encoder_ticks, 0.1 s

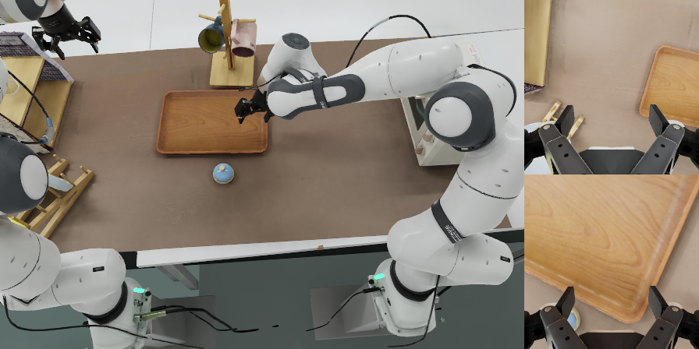R joints -20 29 56 -116 -11 144 28, 499 -11 81, -1 36 -93, 21 -91 -35, 87. L joints 0 -1 -4 -99 0 103 -8, 583 442 325, 8 0 -100, 16 -99 1, 88. Camera -183 -15 1042, 45 -1 -89, -7 -100 -2
1825,2374,2689,726,1923,3683,2370,87,2048,2038,2000,924,2043,3225,1960,88

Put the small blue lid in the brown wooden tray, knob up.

1971,2252,2632,664,1806,3723,2550,88,2048,2038,2000,924,2043,3225,1960,88
